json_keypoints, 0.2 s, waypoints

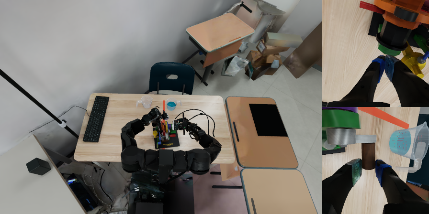R 381 -104 92, 56 45 -69, 74 11 67, 17. L 329 64 119, 1 0 -100, -91 -40 -1, 0. Camera -172 31 1268, 50 0 -87, 3 -100 2
{"right": {"points": [313.6, -157.7, 175.5, 367.9, -106.3, 79.9, 394.8, -102.3, 104.3]}, "left": {"points": [328.1, 63.4, 239.1, 320.3, 59.6, 118.9, 338.6, 67.7, 119.2]}}

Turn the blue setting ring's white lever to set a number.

{"right": {"points": [311.9, -157.5, 167.1, 372.9, -105.3, 77.3, 387.6, -103.3, 90.7]}, "left": {"points": [323.5, 64.3, 229.1, 313.6, 59.4, 109.2, 331.7, 67.7, 109.0]}}
